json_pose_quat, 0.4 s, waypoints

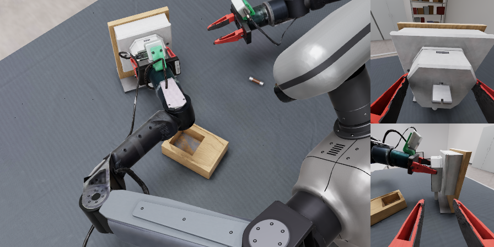R 508 -138 183, 39 91 -14, 92 -39 -1, 41. L 573 30 183, 89 -37 -25, -38 -92 0, 87. Camera -28 461 1132, 36 -33 -87, -68 -73 0
{"right": {"position": [0.508, -0.138, 0.183], "rotation": [0.363, -0.631, -0.413, -0.547], "gripper": 0.041}, "left": {"position": [0.573, 0.030, 0.183], "rotation": [0.121, 0.776, -0.153, 0.599], "gripper": 0.087}}

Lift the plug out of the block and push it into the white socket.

{"right": {"rotation": [0.363, -0.631, -0.413, -0.548], "gripper": 0.042}, "left": {"position": [0.572, 0.030, 0.180], "rotation": [0.120, 0.779, -0.152, 0.596], "gripper": 0.099}}
